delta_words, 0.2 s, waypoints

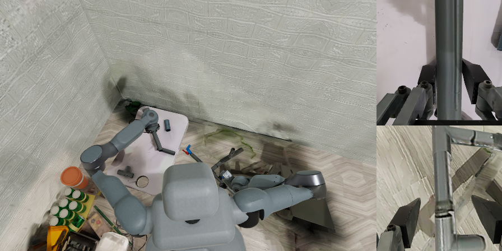R 205 1468 419, -18 92 35, 72 -12 69, 61. L -261 1288 701, -10 97 24, 92 0 39, 27. Camera 1359, -2 86 50, 100 2 0

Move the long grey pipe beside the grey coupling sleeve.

R right 0 tipaway 0 open 1 L left 3 up 1 away 37 tipaway 0 close 27
